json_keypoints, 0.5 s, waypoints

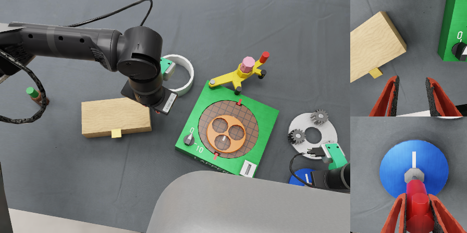R 258 -276 81, -2 -1 -100, 19 -98 1, 22. L 373 159 178, -1 -1 -100, -31 -95 1, 27. Camera 160 73 787, 31 4 -95, 13 -99 0
{"right": {"points": [260.2, -274.2, 201.2, 253.9, -255.3, 81.0, 261.7, -296.5, 81.4]}, "left": {"points": [374.1, 159.3, 297.9, 365.9, 136.1, 178.1, 380.5, 181.0, 177.7]}}

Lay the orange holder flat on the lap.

{"right": {"points": [257.9, -272.0, 199.1, 247.4, -262.7, 79.0, 265.0, -287.4, 79.4]}, "left": {"points": [373.7, 159.0, 298.1, 366.2, 136.0, 178.2, 381.1, 181.0, 178.0]}}
